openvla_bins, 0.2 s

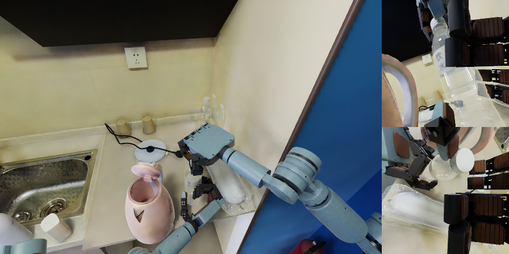R 10 113 591, 0 77 64, 28 62 -74, 33, tips -72 -75 106, -78 -119 114, -54 -127 111, -14 -81 61, 6 -92 53. L 3 223 668, -61 -66 44, 79 -50 35, 56, tips -70 73 107, -85 145 115, -59 151 113, -12 82 60, 8 92 53. Base. Camera 686, 0 -78 -63

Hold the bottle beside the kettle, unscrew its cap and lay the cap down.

127 129 128 126 127 129 81 127 130 130 126 123 129 125 120 130 128 128 128 128 128 128 128 128 128 128 128 128 75 128 128 128 128 128 128 128 128 128 128 128 128 128 128 128 128 128 128
